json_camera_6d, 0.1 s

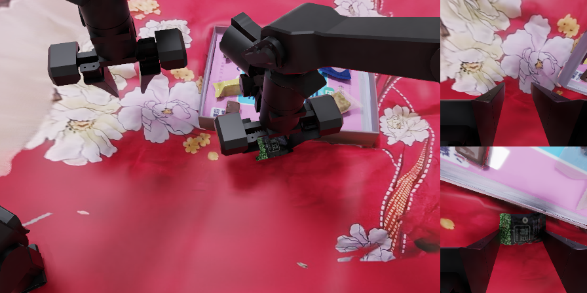R 89 3 611, 3 50 86, 98 -20 9, 55. L -144 -91 576, -2 51 86, 98 -17 13, 36. Camera 549, 0 -49 -87
{"right": {"position": [0.089, 0.003, 0.611], "rotation": [-0.215, -0.841, 0.496, 0.976, -0.199, 0.086], "gripper": 0.055}, "left": {"position": [-0.144, -0.091, 0.576], "rotation": [-0.213, -0.841, 0.498, 0.977, -0.172, 0.127], "gripper": 0.036}}

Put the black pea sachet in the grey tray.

{"right": {"position": [0.089, 0.000, 0.602], "rotation": [-0.209, -0.843, 0.496, 0.978, -0.194, 0.084], "gripper": 0.050}, "left": {"position": [-0.144, -0.091, 0.576], "rotation": [-0.213, -0.840, 0.498, 0.977, -0.171, 0.127], "gripper": 0.036}}
